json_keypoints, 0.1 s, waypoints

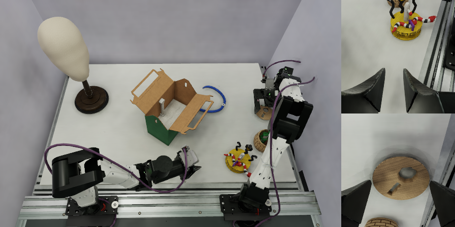R 441 -492 22, 24 1 -97, 1 -100 -1, 96. L 135 -113 109, 37 -90 -21, -93 -38 -1, 30. Camera -154 3 952, 53 -1 -85, -1 -100 1
{"right": {"points": [411.9, -492.8, 138.2, 440.0, -433.9, 22.0, 441.2, -549.8, 21.3]}, "left": {"points": [90.9, -4.8, 133.9, 112.4, -122.7, 108.3, 158.6, -103.9, 108.7]}}

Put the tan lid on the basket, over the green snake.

{"right": {"points": [411.2, -491.8, 135.5, 440.1, -433.2, 19.2, 440.0, -549.7, 18.9]}, "left": {"points": [91.3, -4.4, 132.8, 113.2, -122.3, 107.5, 159.6, -103.1, 108.0]}}
